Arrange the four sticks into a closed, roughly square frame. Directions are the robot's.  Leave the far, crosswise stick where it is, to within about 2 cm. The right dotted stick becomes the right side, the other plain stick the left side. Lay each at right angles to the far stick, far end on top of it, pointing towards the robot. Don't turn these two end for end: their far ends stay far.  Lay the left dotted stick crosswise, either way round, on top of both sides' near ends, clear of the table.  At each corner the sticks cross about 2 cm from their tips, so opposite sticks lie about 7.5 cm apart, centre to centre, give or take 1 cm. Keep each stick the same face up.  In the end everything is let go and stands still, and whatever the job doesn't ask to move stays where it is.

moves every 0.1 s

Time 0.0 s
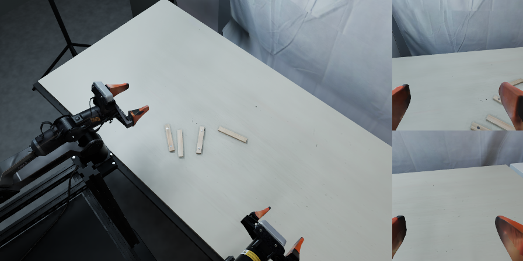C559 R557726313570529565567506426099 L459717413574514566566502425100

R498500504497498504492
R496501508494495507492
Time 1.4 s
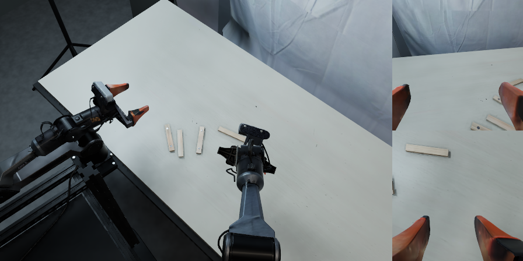C559 R533733363511592539595503468047 L459717413574514566566502425100

R454527554487487500500
R452529550489488499500
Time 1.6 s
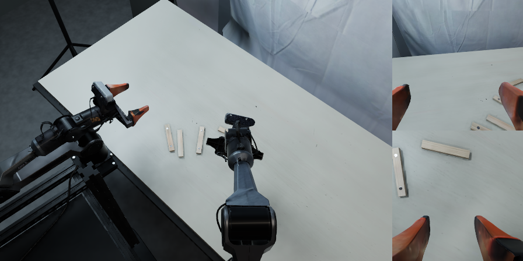C559 R525738372508594533597501475047 L459717413574514566566502425100

R448531545491488499500
R446532543492489498500
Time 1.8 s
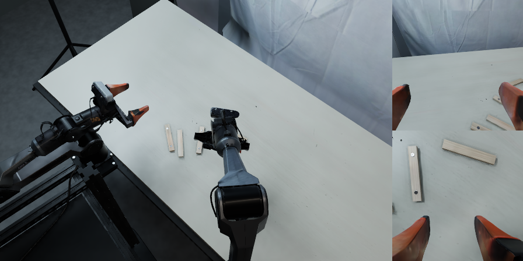C559 R516743380506596528598499482047 L459717413574514566566502425100

R448531538494490498500
R451530533496491498500
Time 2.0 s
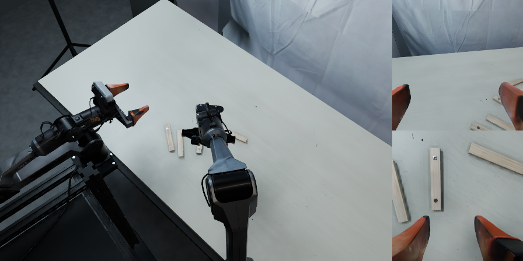C559 R507749386504597525599498489047 L459717413574514566566502425100

R469526524498495498500
R485523518499498498500
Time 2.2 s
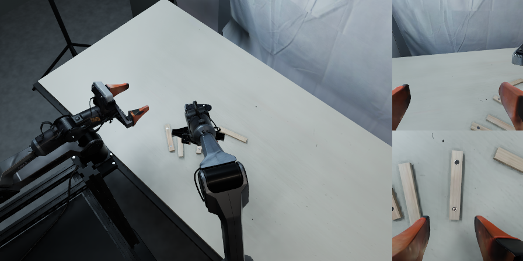C559 R501754389504597524600498492047 L459717413574514566566502425100

R498514511
R501505508
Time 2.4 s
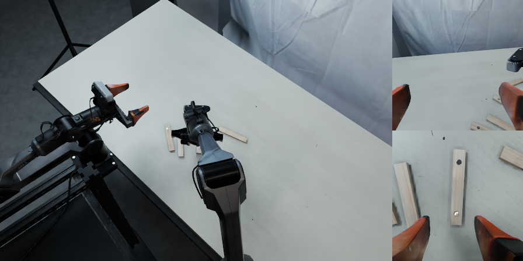C559 R501757390505597522600497492047 L459717413574514566566502425100

R501499506
R501497506
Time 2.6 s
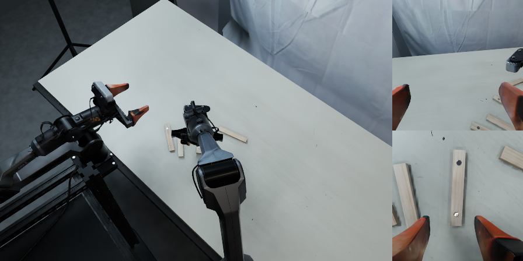C559 R501757390505597522600496492047 L459717413574514566566502425100

R501498505
R501498505
R501498505
R501498505
R501498505
R500498505
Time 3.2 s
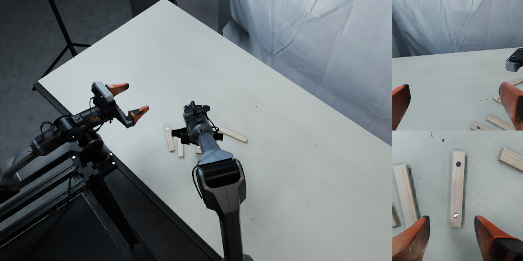C559 R501757391505597523600496492047 L459717413574514566566502425100

R500499504
R500499502
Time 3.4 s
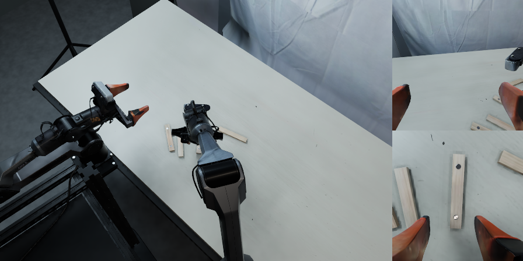C559 R501756391506597523600496492047 L459717413574514566566502425100

hold
hold
R503506508
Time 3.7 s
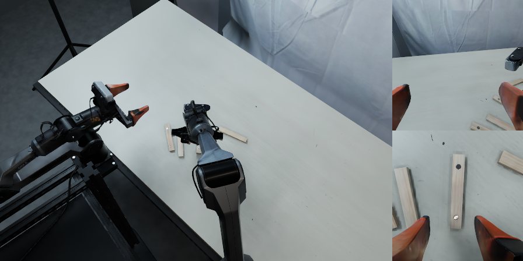C559 R501757391506597524600496492047 L459717413574514566566502425100

R505512514500502500500
R508521517499502500492
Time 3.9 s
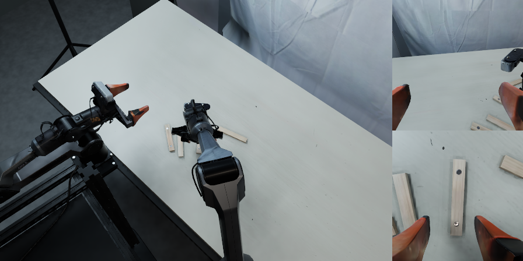C559 R501759394506597523600496491045 L459717413574514566566502425100

R509527516499503500492
R507525511499502500493
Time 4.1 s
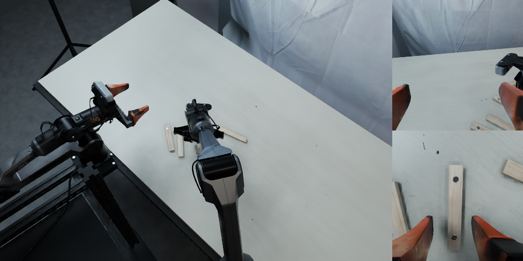C559 R503764396506597522599496490039 L459717413574514566566502425100

R504521506
R503514503
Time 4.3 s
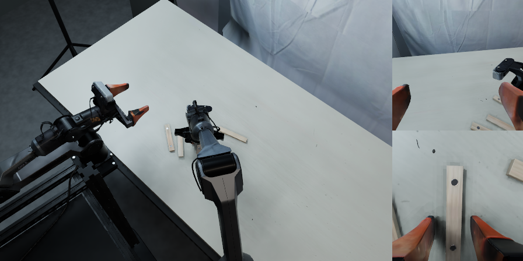C559 R503767397506597522599496490037 L459717413574514566566502425100

R502510502
R502506501
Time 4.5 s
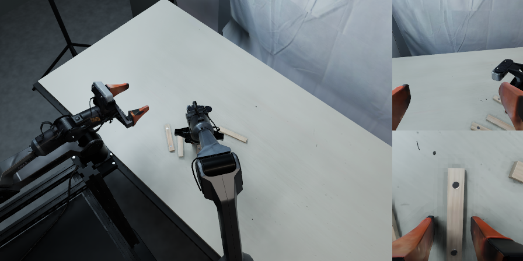C559 R503768398506597523599496490037 L459717413574514566566502425100

R503505500
R503505499499501500471
